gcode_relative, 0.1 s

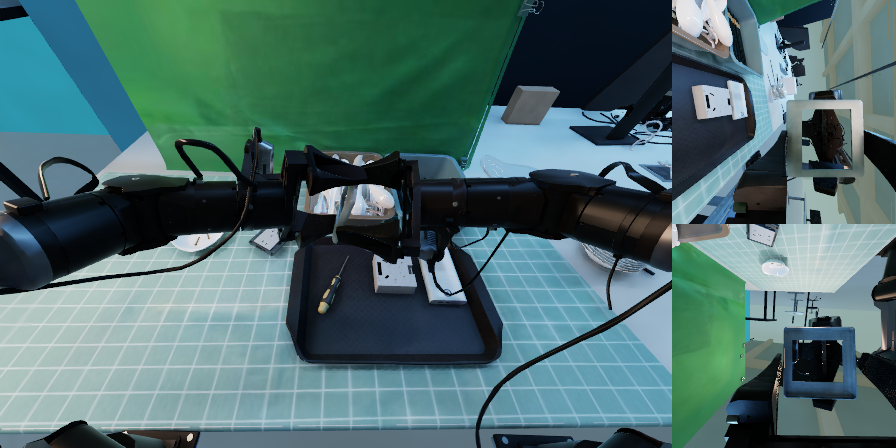R 257 7 304, 18 96 -19, -98 17 -8, 99. L 259 21 306, 29 -94 -17, -11 -22 97, 88. Camera 16 32 521, 68 -1 -73, 1 -100 2

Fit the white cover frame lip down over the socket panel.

T1 G91 G1 X-0.5 Y-2.5 Z0.2 A0.0 B0.0 C0.0 S99.8
T2 G91 G1 X0.0 Y0.0 Z0.0 A0.0 B0.0 C0.0 S80.5
